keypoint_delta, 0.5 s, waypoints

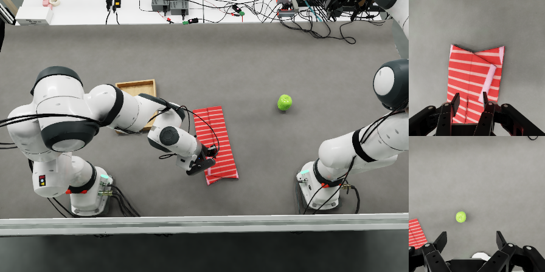R 537 728 809, 0 99 -10, 100 -1 -7, 88. L 33 1105 358, 42 91 6, -85 41 -32, 45. Camera 1187, 1 92 39, 100 -1 0

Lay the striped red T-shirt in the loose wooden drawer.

L485465516504498499496502497
